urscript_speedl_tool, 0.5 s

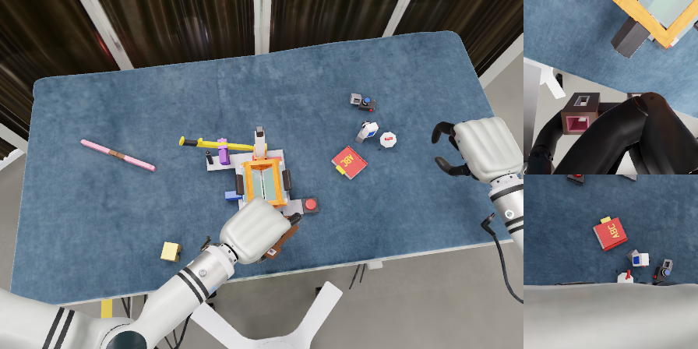R 336 583 274, -49 83 25, -22 -40 89, 25, tips -18 97 108, -35 119 134, -30 86 77, -42 86 60, -61 81 54. L 32 638 113, 48 87 -13, 69 -27 68, 81, tips 16 78 130, 33 146 144, 31 83 84, 45 84 67, 61 81 58. Camera 760, 0 93 36, 100 0 0

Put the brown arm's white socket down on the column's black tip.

speedl(in_tool([0.000, 0.000, 0.000, 0.00, 0.00, 0.00]), a=5) # right
rq_move(177) # right
set_thumb([0.000, 0.000, 0.000]) # right
set_index([0.000, 0.000, 0.000]) # right
set_middle([0.000, 0.000, 0.000]) # right
set_ring([0.000, 0.000, 0.000]) # right
set_little([0.000, 0.000, 0.000]) # right
speedl(in_tool([0.015, 0.050, -0.093, -0.39, -0.55, -0.23]), a=5) # left
rq_move(169) # left
set_thumb([0.000, 0.000, 0.000]) # left
set_index([0.000, 0.000, 0.000]) # left
set_middle([0.000, 0.000, 0.000]) # left
set_ring([0.000, 0.000, 0.000]) # left
set_little([0.000, 0.000, 0.000]) # left
